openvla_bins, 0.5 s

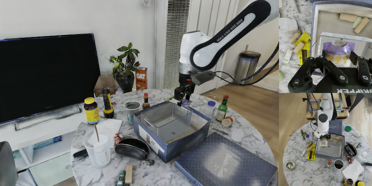R 231 50 780, 2 89 45, -77 30 -56, 64. Camera 587, -2 -89 -45

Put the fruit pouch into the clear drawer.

113 134 123 128 138 132 71
